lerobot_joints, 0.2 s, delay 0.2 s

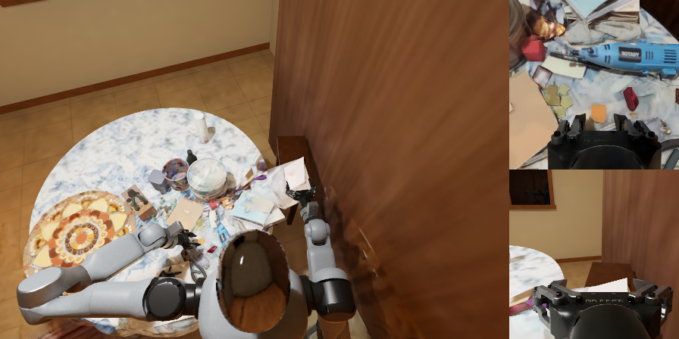R joints -81 79 31 115 8 -25 -6, 548 -226 166, 96 12 -24, 12 -99 0, 102. L joints 151 -2 -74 -122 -45 27 21, 301 249 43, 23 -42 -88, -88 -48 0, 45. Camera -99 4 1314, 52 -2 -85, -3 -100 1
{"right_j1.pos": -80.5, "right_j2.pos": 79.2, "right_j3.pos": 31.0, "right_j4.pos": 115.4, "right_j5.pos": 8.1, "right_j6.pos": -25.4, "right_j7.pos": -6.0, "right_grip.pos": 100, "left_j1.pos": 150.6, "left_j2.pos": -2.0, "left_j3.pos": -73.6, "left_j4.pos": -122.1, "left_j5.pos": -45.2, "left_j6.pos": 27.4, "left_j7.pos": 20.7, "left_grip.pos": 44}

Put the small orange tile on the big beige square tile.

{"right_j1.pos": -80.5, "right_j2.pos": 79.2, "right_j3.pos": 31.0, "right_j4.pos": 115.4, "right_j5.pos": 8.1, "right_j6.pos": -25.4, "right_j7.pos": -6.0, "right_grip.pos": 100, "left_j1.pos": 151.4, "left_j2.pos": 0.2, "left_j3.pos": -72.7, "left_j4.pos": -121.2, "left_j5.pos": -46.8, "left_j6.pos": 26.4, "left_j7.pos": 18.7, "left_grip.pos": 45}
